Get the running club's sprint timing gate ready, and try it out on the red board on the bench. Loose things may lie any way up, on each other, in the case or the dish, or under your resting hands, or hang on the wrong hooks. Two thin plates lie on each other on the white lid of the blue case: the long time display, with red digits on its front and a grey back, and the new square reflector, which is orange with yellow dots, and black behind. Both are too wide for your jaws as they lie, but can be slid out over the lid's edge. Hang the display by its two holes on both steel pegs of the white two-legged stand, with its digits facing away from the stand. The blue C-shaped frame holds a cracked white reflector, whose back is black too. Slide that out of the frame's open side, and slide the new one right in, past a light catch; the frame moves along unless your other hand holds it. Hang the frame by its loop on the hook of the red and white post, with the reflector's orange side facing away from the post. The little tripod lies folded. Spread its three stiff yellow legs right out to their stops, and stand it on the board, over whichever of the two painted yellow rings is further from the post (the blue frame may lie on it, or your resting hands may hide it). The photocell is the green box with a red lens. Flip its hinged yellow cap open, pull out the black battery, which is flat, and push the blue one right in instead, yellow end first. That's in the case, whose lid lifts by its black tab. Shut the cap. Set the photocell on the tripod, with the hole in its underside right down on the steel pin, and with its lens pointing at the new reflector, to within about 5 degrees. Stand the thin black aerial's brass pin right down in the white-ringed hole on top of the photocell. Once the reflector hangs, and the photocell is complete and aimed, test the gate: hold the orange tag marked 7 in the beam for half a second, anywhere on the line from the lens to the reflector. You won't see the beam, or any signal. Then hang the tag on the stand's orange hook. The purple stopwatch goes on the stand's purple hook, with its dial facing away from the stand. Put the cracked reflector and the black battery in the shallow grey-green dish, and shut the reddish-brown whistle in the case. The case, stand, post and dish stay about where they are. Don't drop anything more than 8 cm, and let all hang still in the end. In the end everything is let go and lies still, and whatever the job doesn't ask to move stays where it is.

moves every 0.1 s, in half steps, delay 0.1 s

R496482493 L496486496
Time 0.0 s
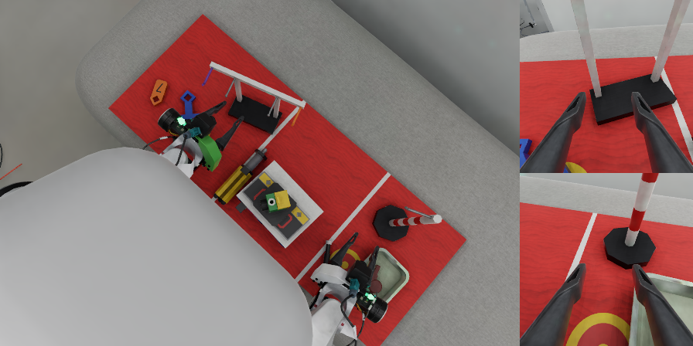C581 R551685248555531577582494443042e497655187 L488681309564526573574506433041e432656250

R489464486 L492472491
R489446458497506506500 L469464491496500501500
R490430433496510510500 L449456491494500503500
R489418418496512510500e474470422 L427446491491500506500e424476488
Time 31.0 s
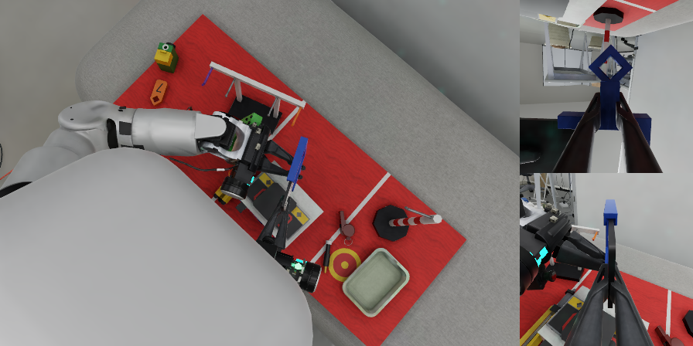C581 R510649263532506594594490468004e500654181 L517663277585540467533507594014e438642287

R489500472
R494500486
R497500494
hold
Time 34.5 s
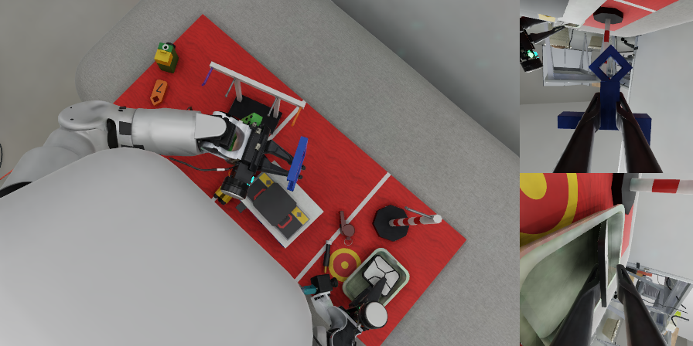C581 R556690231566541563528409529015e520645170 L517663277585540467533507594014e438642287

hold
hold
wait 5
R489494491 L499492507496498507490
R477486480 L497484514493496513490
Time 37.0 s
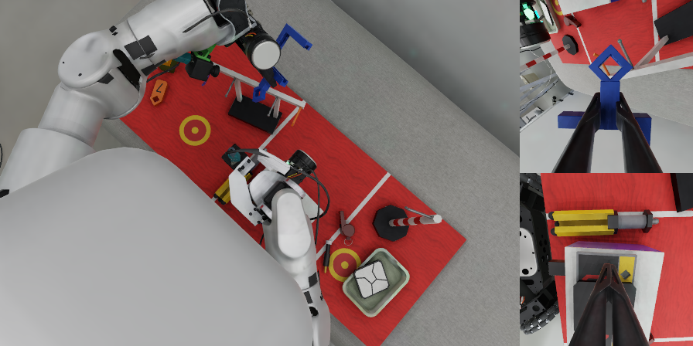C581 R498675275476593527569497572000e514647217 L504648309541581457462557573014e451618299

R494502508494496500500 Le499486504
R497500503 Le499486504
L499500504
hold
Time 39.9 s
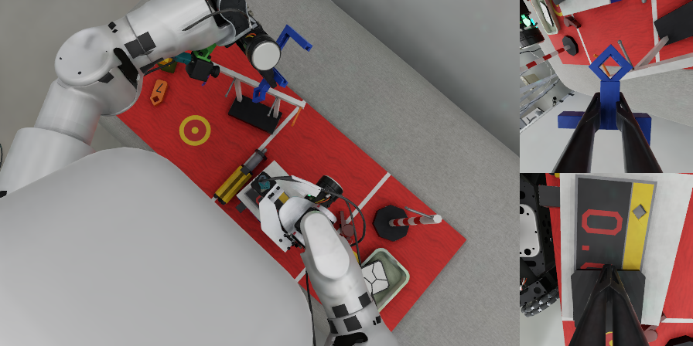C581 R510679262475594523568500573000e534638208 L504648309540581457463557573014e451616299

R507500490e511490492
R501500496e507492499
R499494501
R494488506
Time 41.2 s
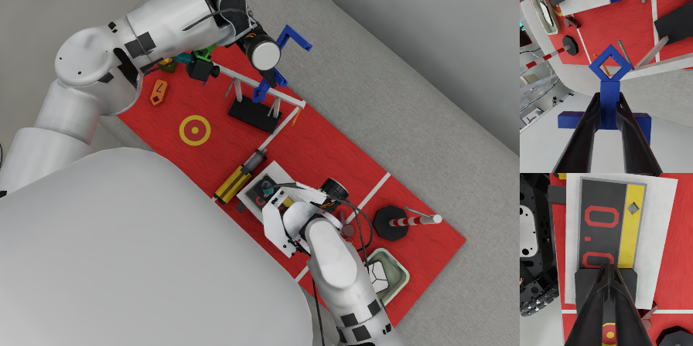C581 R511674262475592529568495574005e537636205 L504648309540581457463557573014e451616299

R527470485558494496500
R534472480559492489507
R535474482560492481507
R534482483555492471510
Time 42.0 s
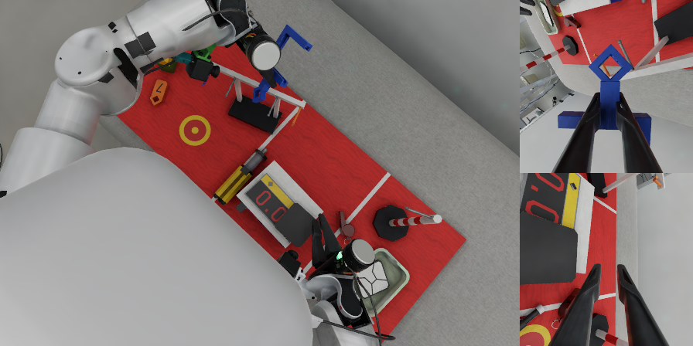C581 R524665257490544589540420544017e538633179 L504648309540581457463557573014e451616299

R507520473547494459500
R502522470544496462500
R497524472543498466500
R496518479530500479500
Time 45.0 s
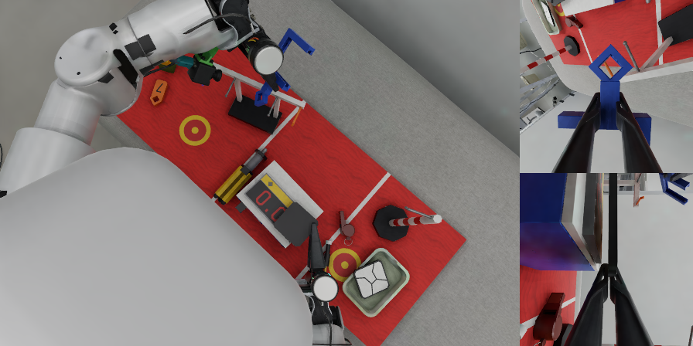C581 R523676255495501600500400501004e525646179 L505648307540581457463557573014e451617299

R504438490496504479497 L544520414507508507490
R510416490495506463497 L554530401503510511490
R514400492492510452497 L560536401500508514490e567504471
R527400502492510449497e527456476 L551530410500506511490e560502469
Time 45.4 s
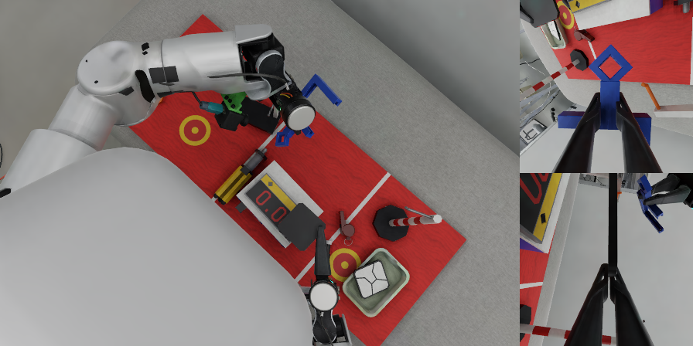C581 R525660253500505600479402505004e530639173 L515653289533585458463552577014e457619296

R535404513490510450497e526464492 L539522422503504509490
R547420527495512455497 L524514445
R554434540502510459497 L516508465
R553454546504506465497 L507504484
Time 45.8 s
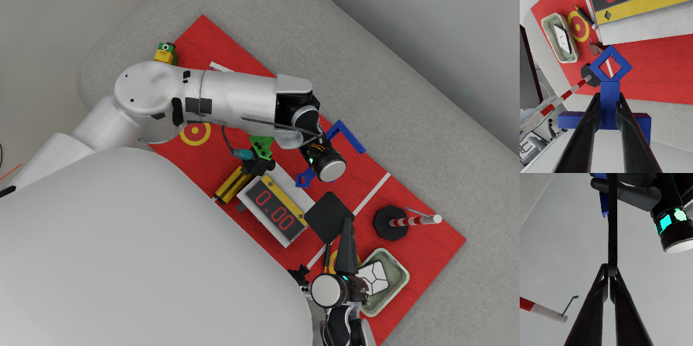C581 R533643257512510599448416514004e535632173 L522657275527587458462550578014e466621291

R551470546507506470497 L501502496
R535484533504504482497
R518492521503502489497
R507496510
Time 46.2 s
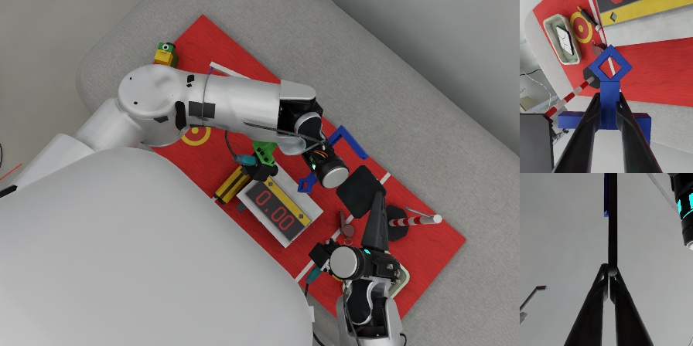C581 R542637265517504599434427514004e538633179 L523658273527587458462550578014e467621290

R503498503
hold
hold
R499500501
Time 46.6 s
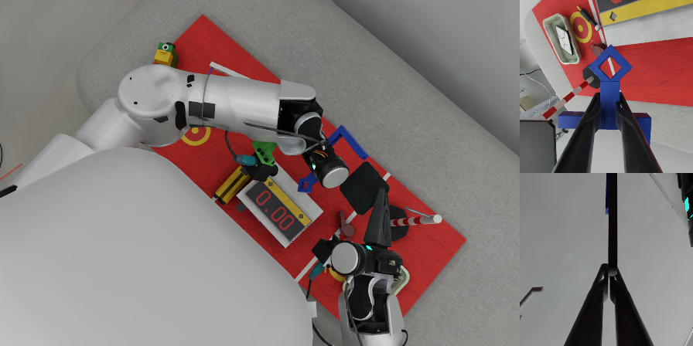C581 R543637266517503598432428514004e538633181 L523658273527587458462550578014e467621290

R497502503503500503497
R494504506
R494506508
R496508510
R496508513
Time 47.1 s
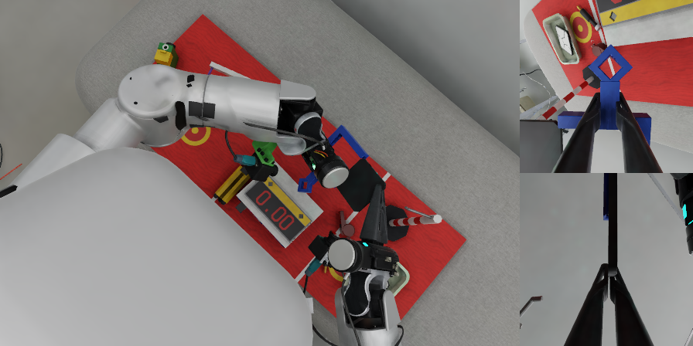C581 R541638267517502599433427513004e538635182 L523658274527587458462550578014e467621290

R493508516
R493508516
R494508514
R493508513
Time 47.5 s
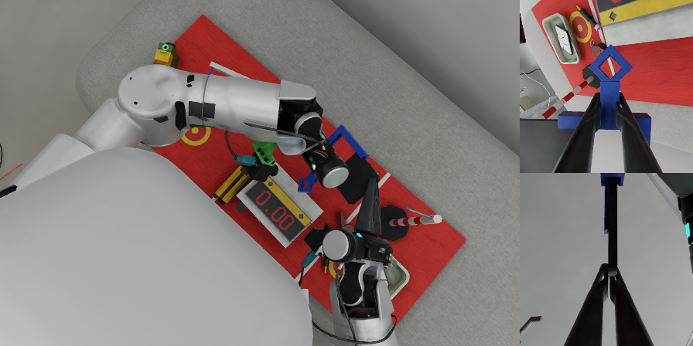C581 R540640270517502599433427513004e537637185 L523658274527587458462549578014e467621290

R493508513
R494508514
R493508516
R493508516
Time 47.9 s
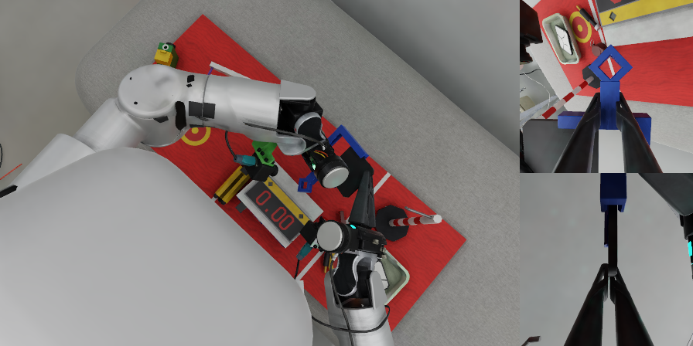C581 R539642273517502599433427513004e536638188 L523658274527587458462549578014e467621290

R494508514
R493508513
R493506513
R493508516
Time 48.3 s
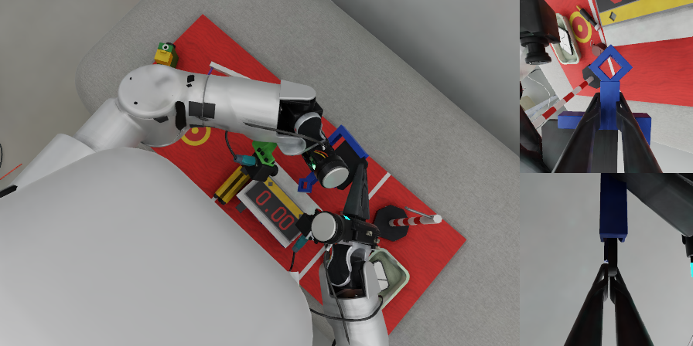C581 R537644276517502599433427513004e535640191 L523658274527587458462550578014e467621290

R493508516
R493508513
R494506511
R494506511
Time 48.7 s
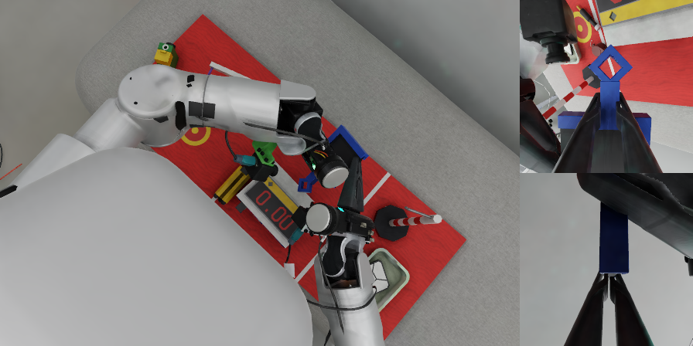C581 R536646279517502598433427513004e534641193 L523658274527587458462550578014e467621290

R497502506
hold
L501498496
L501498496
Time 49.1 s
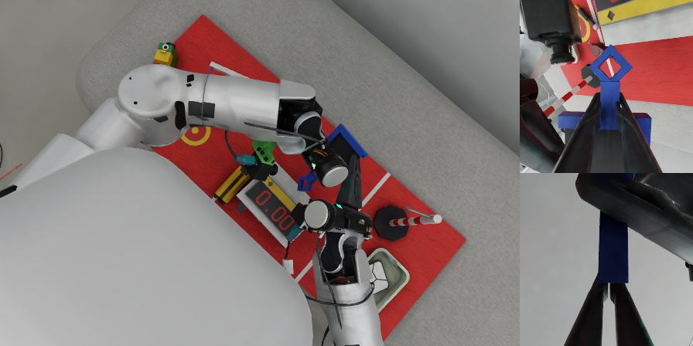C581 R536646280517502598433427513004e534642194 L523658274527587459461549578014e467621291

L501498496
L501498496
L501498496
L501498496
L501498496497500500516
L501498496497500500516
L500500497500500500512
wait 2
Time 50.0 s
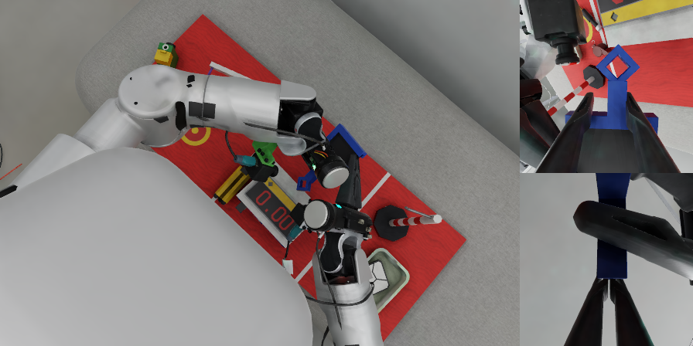C581 R535646280517502598433427513004e534642194 L523658273527587458462550578028e467621291

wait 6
L496484510
L490468516
L484464518497500500500
L479468518496498499500
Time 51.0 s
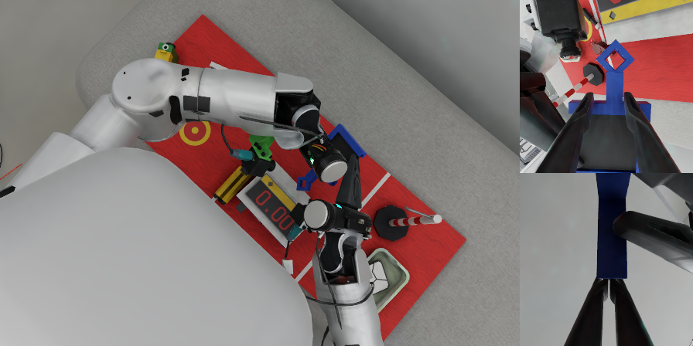C581 R535646280517502599433427513004e534642194 L522655275527587458461549578028e465619292

R501504496500504511497 L459490515486492494500
R506508492500510523497 L442510512477488491500
R510514484501520541497 L415528517466474491500
R511518477505526557497 L395534519459464490500
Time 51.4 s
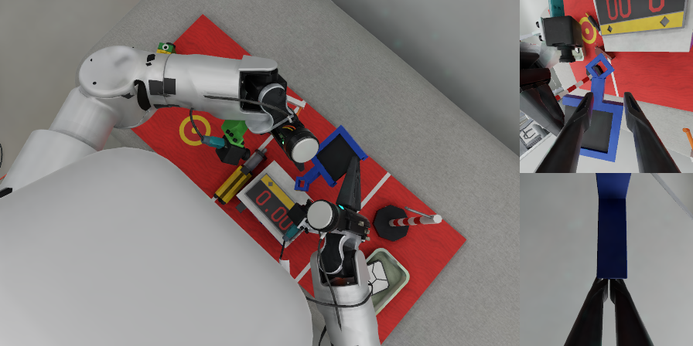C581 R536647278522504597444418516004e532643194 L511653278535579450458561567028e451622297

R511522475505528559497 L395536522459452496500e361516496
R514524475504528561497 L402532521459444498500e373498485
R514524475504528561497 L414528518465442501500
R513524473504528561497 L424526517467440504500
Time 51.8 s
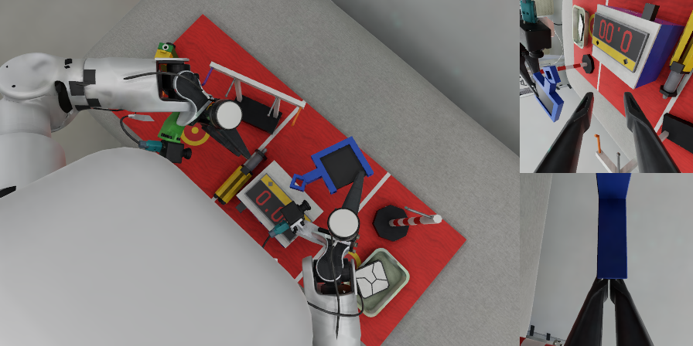C581 R539651274538514592490402519004e525648191 L490660283559560446444579527028e424625296

R511522475504528561497 L432524514470438507500
R511522475504528561497 L436522512472438508500
R511522475504528561497 L441520511473438510500
R511524475502528562497 L445520510474436511500
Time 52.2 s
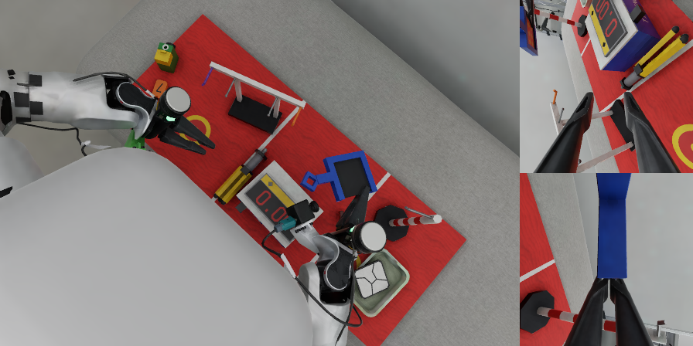C581 R542655268546531584538408513004e516652190 L476664286578553467440577481028e409618291

R511522475504528561497 L450520507473438513500
R511522475504530561497 L453520507473438515500
R510522473504528561497e487504507 L458518505473438518500
R509522475504528561497e500500503 L460518503472440517500
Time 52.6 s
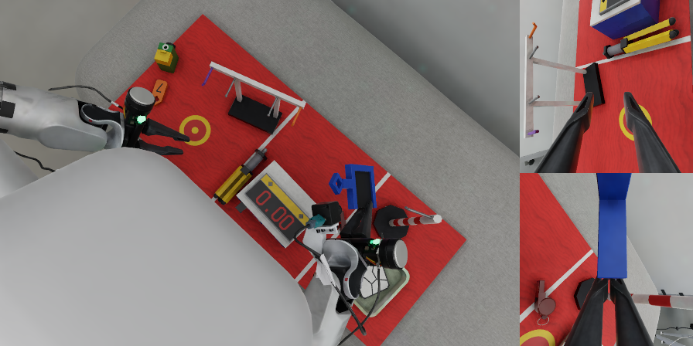C581 R544660263543550575577436497004e509655193 L466668288582557496453564439028e404611289

R513522473503528559497 L463516503472444517500
R513518476505528559497 L467516501472448517500
R511518477504526555497 L477510500482464513500
R510518479504526552497e513498501 L486506500489478508500
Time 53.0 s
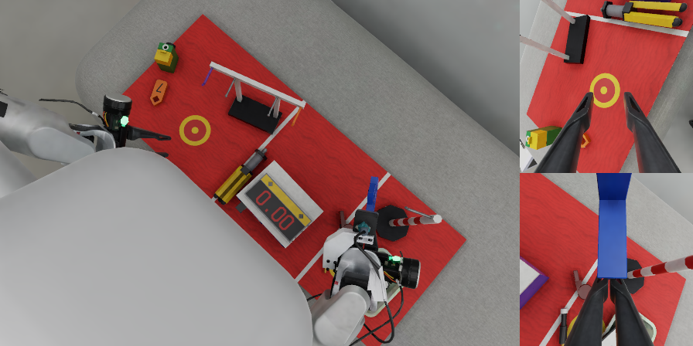C581 R546665258532565569595477478004e508655195 L459671288572567515476544414028e403608288

R509512486503518537497e520496492 L493502501494488503500
R509508489498510521497
R503504494499504510497
hold
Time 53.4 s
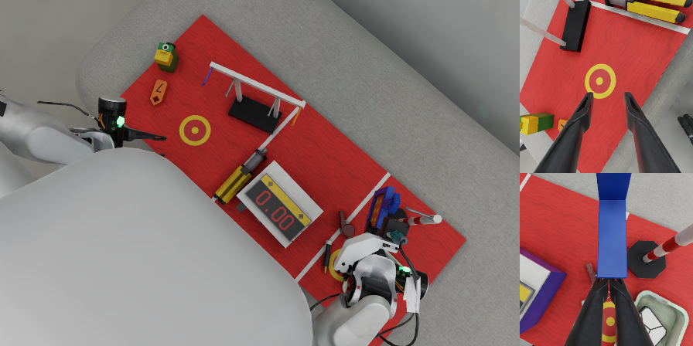C581 R548667255523571567594501467004e509655195 L458671288569570518482541411028e403607288

hold
hold
R506500497503502500497
R511498494
R513500493
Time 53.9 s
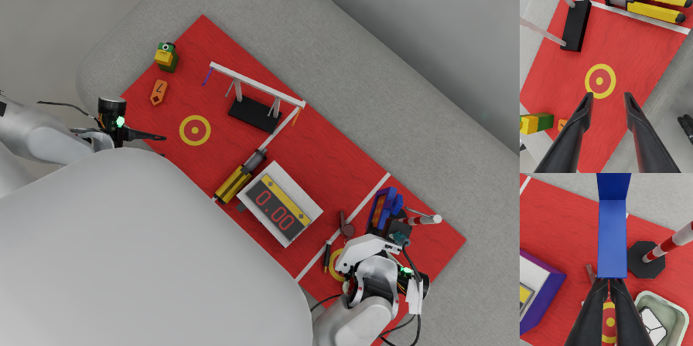C581 R549667255523570568594502466004e510655195 L458671288569570518482541410028e403607288

R513500493
R514500494e517496489
R516502496e518496487
R517502494
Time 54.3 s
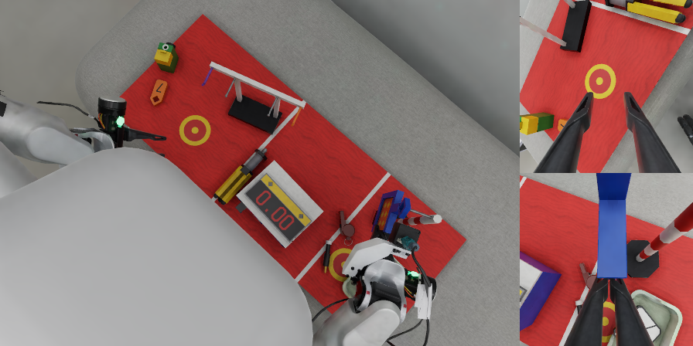C581 R551667254523570568594502466004e512654194 L458671288569570518482541410028e403607288

R518502493
R520502492
R518502493
R513506496
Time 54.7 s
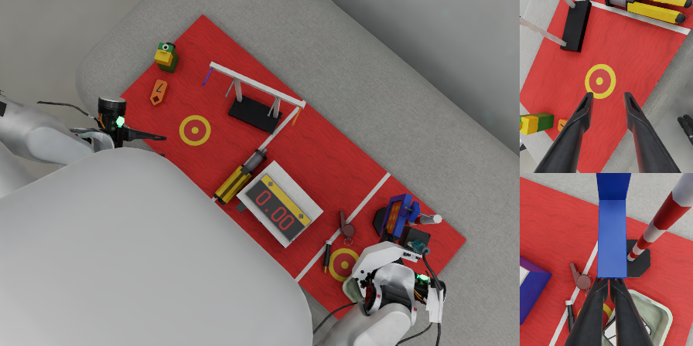C581 R555667252523570568594502466004e514653193 L458671288569570518482541410028e403607288

R507508499
R504506499
hold
hold
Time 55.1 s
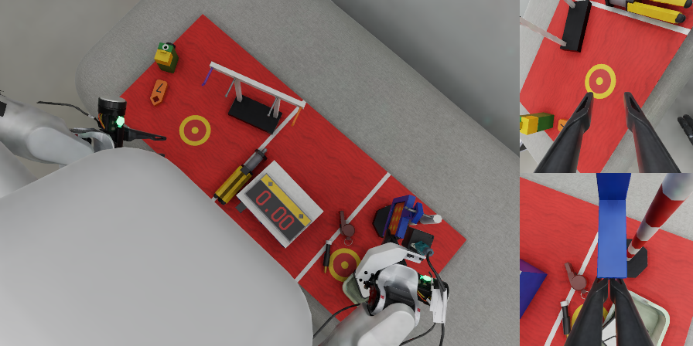C581 R556669252523570568594502466004e515653193 L458671288569570518482541410028e403607288

hold
R501500499501500499516
R500500500501500499516
R500502500500500500511
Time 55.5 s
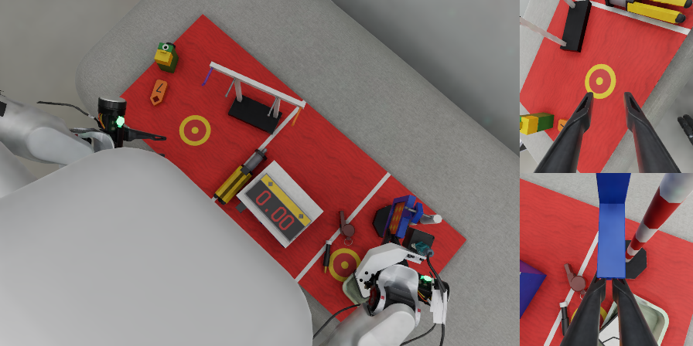C581 R556668252523569568594502466007e515653193 L458671288569570518482541410028e403607288

hold
hold
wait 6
R496488487
R492478477
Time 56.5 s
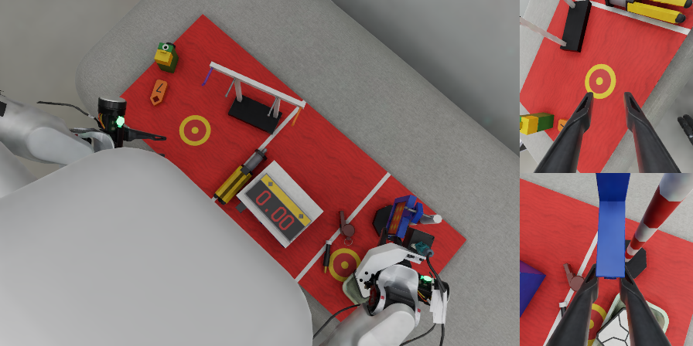C581 R556668252523569569594502466018e515653192 L458671288569570518482541410028e403607288

R490474470
R485472467497498500500
R469488477496490499500
R456504487496484499500
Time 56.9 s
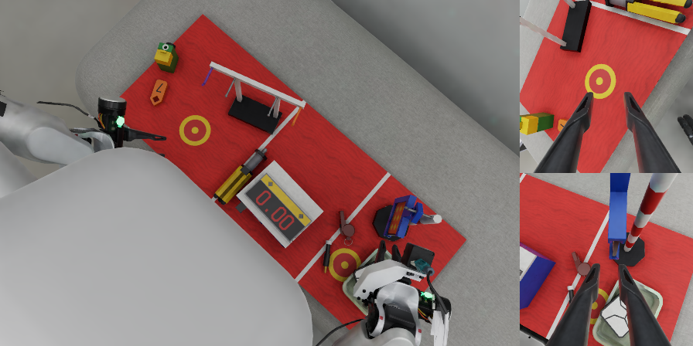C581 R553663247522569569595502467018e514653189 L458671288569570518482541410028e403607288

R428520501490470499492e492496466
R408528512486458497492e497494469
R408532535483450497492
R413534555482448496495
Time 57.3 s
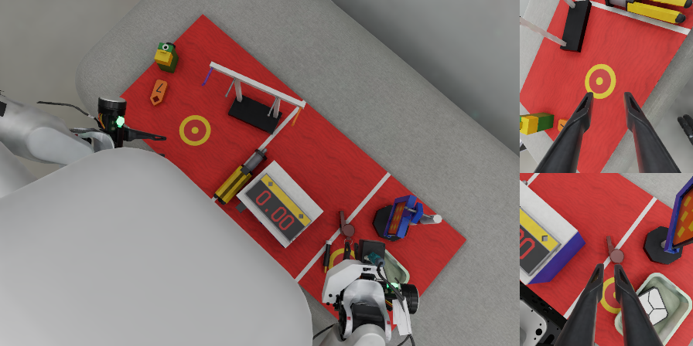C581 R536667248505575566600499494010e512653184 L458671288569570518482541410028e403607288

R426532570484448496492
R435530579483448497495e542490574
R450522569484458496500e546482570
R466516554487466496500
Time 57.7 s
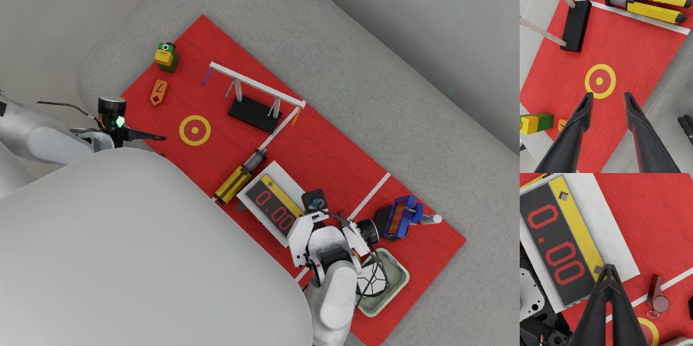C581 R520674263483583554595499532000e517652196 L458671288569570518482541410028e403607288

R476510535492478497500
R486504523496488499500
R494502511497494500500e520488511
R499498504e520490503
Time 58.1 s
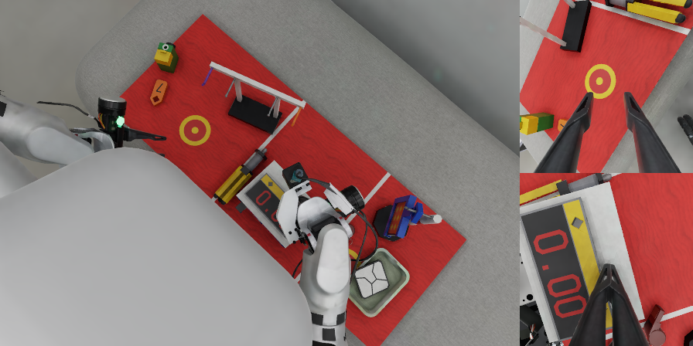C581 R516677269477586546589500546000e520650204 L458671288569570518482541410028e403607288

R506500500
hold
hold
R501506501
R503512500
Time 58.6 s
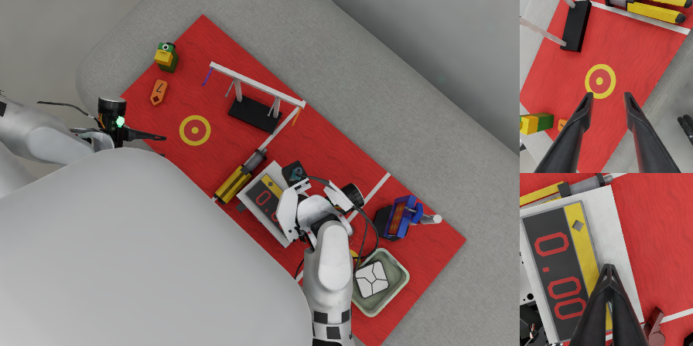C581 R516677270477586545589500546000e522649205 L458671288569570518482541410028e403607288

R503516500
R501518501497500500500e514492503
R494510494e514492497
R494502489
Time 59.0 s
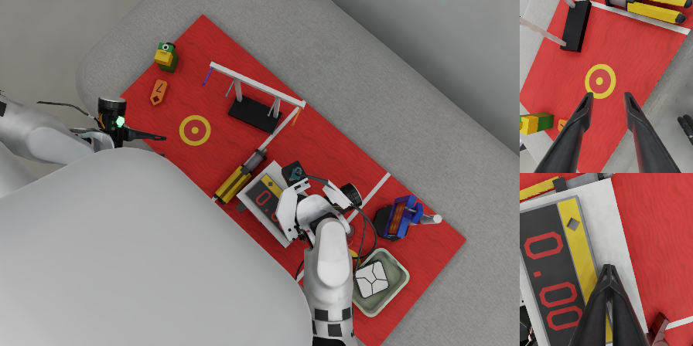C581 R516680270476586545589500546000e523648205 L458671288569570518482541410029e403607288

R485502484
R483502483
R485502482
R483502480
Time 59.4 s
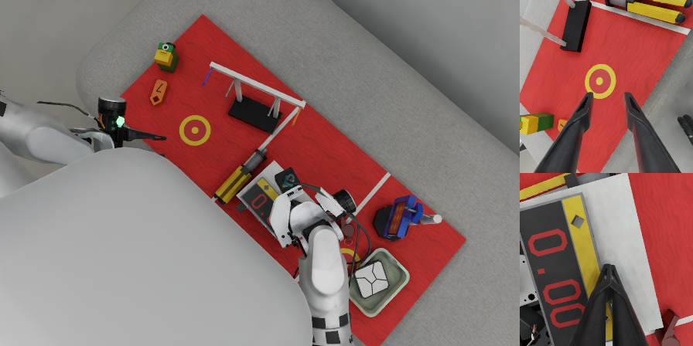C581 R513680267477586545589500546000e523649202 L458671288569570518482541410029e403607288

R483502483
R486502486
R494502491e507496493
R499502496e509496497
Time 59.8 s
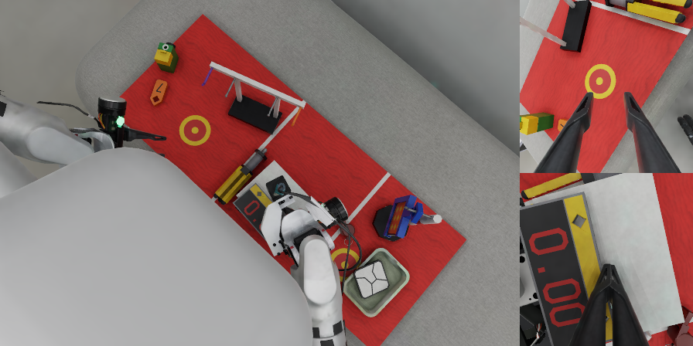C581 R510680264476586545589500546000e522650199 L458671288569570518482541410029e403607288

R506492503
R508488506
R508482506
R504480504
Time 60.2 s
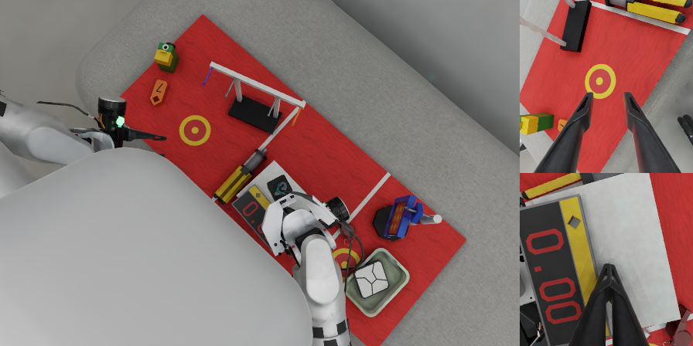C581 R510679264476586544589500546000e523649200 L458671288569570518482541410029e403607288

R503488503
R501496501
hold
hold
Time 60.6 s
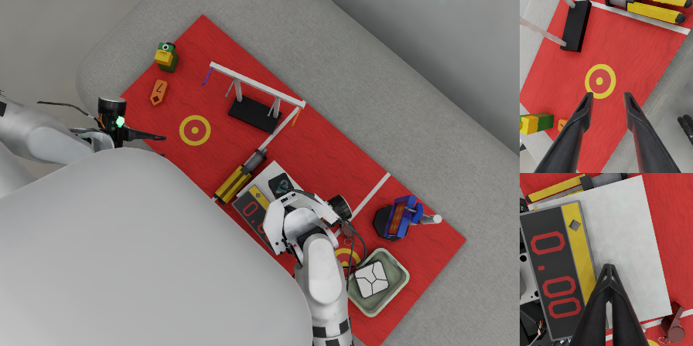C581 R511677265477586545589500546000e524649200 L458671288569570518482541410029e403607288

R501494496507494493514
R501490493517488486506
R497488483531478475500
R494482477541470465500
R495484469545470463506
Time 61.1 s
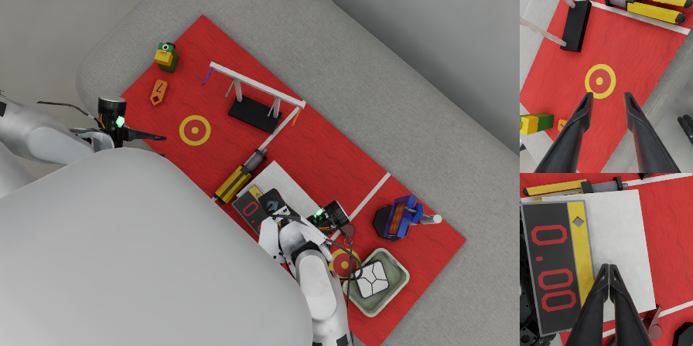C581 R511674264482581555583482553003e525649196 L458671288569570518482541410029e403607288

R495488463545472463507
R493492459545476463509
R492494460548478463506
R487500459548480461507
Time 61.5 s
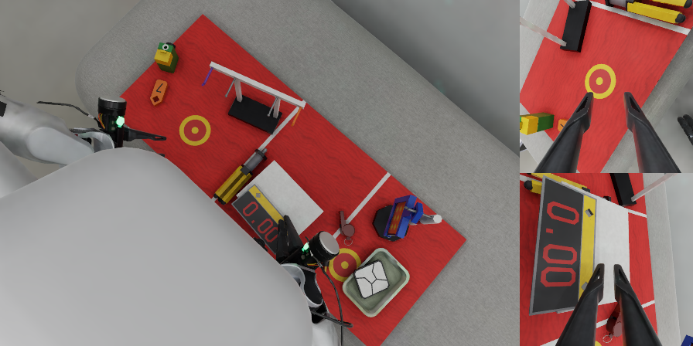C581 R510670257490556582557436551011e526645180 L458671288569570518482541410029e403607288

R485502459548482461505
R479506462545482461505
R473508467545482461500
R469510477543482463500
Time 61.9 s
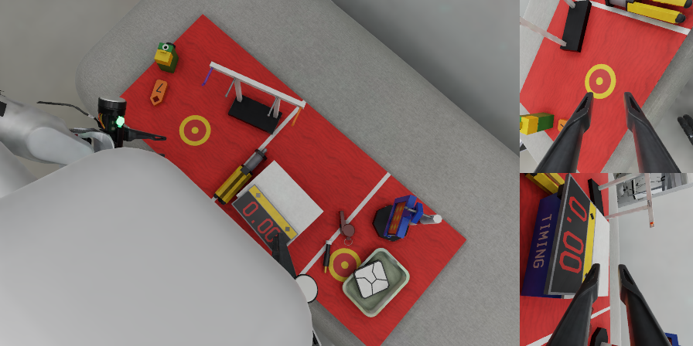C581 R507669249490524597526407525018e525642171 L458671288569570518482541410029e403607288

R466512483540482466500
R473510490528488478500
R483508494516492487500
R492504497507496493500
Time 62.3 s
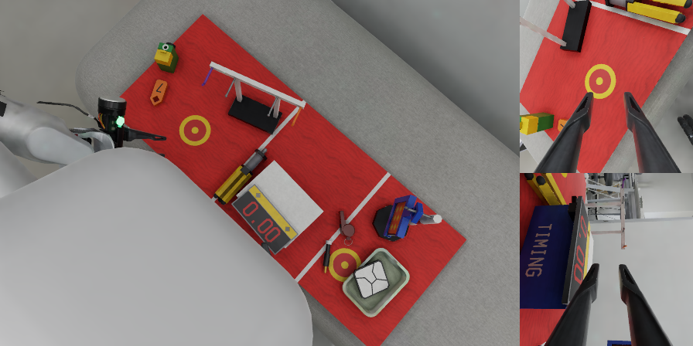C581 R501670247482501598503400502019e522644171 L458671288569570518482541410029e403607288

R497502500
hold
hold
R497520500
R496538499497500497500
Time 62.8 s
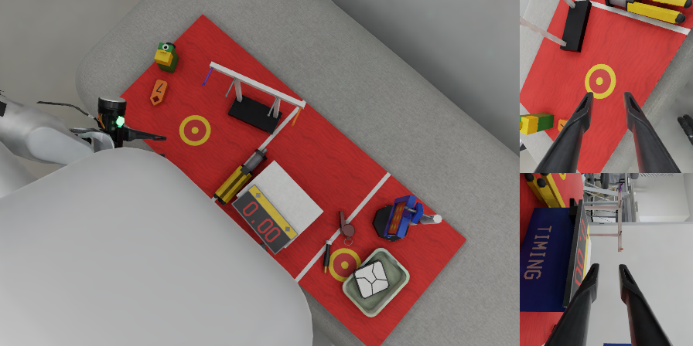C581 R500672246481500598501400500019e521645172 L458671288569570518482541410029e403607288

R497540500
R499538501
R508520514
R517504528
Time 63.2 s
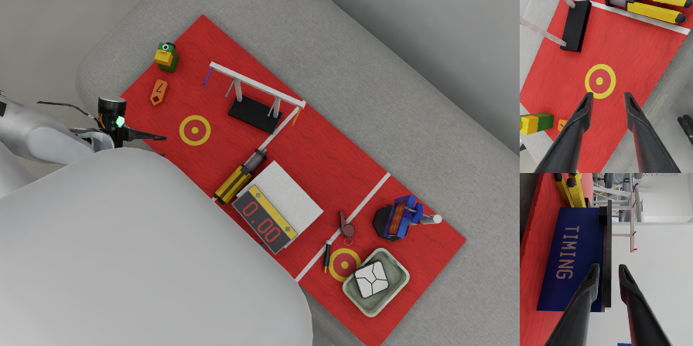C581 R500679247481501598500400501019e518648175 L458671288569570518482541410029e403607288

R514500531e493510518
R507500530e487512515
R501502516500502500481
R501500504500500500481
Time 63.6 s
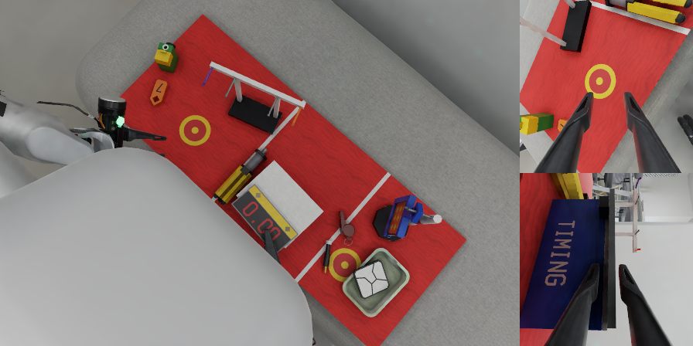C581 R503679253481501598500400501013e518650178 L458671288569570518482541410029e403607288

R500500500500500500493
hold
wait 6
R500486497 L511494492491504503500
R500470494 L520486483483508506500
